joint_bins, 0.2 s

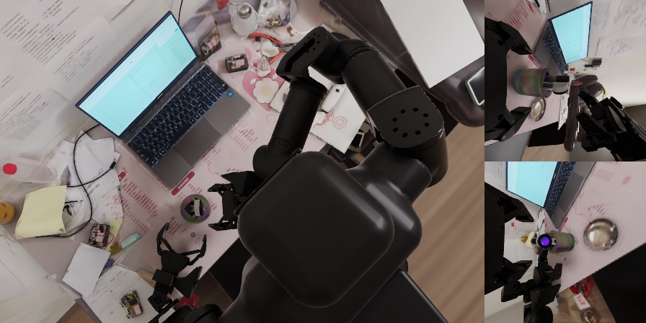R joints -51 -26 111 -131 97 -15 69, 200 93 172, 47 52 -71, -73 68 1, 80. L joints 29 28 -9 -70 19 -45 -59, 221 179 65, 42 -90 -14, -91 -42 0, 105. Camera 142 37 1217, 8 -8 -99, -73 -69 0

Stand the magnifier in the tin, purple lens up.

128 128 128 128 128 128 128 196 131 132 130 125 133 128 125 255
